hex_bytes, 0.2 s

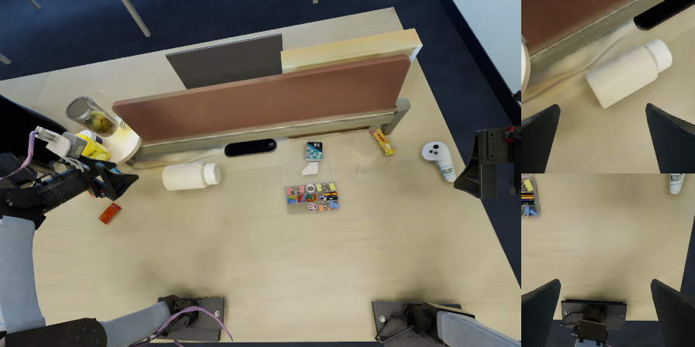R 337 400 126, -3 89 46, 100 2 4, 87. L -443 455 215, 40 52 76, 89 -1 -46, 85. Camera 715, -14 92 37, 99 15 0

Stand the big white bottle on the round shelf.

8008008008008008000187719C08E162760A9C1039
